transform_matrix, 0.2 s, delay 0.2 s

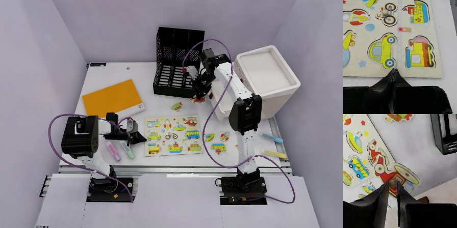R 412 -114 143, 4 46 -89, 87 -46 -19, 12. L 225 163 24, 6 -96 -29, -99 -9 11, 0. Camera -169 9 957, 51 2 -86, 0 -100 -2
right matrix: 0.496 0.867 0.044 0.412 0.762 -0.459 0.456 -0.114 0.415 -0.193 -0.889 0.143; gripper: 0.012
left matrix: 0.128 -0.990 0.058 0.225 -0.278 -0.092 -0.956 0.163 0.952 0.106 -0.287 0.024; gripper: 0.000

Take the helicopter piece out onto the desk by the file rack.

right matrix: 0.328 0.944 0.025 0.418 0.819 -0.298 0.491 -0.087 0.471 -0.141 -0.871 0.099; gripper: 0.000
left matrix: 0.154 -0.986 0.056 0.221 -0.329 -0.105 -0.939 0.168 0.932 0.126 -0.340 0.014
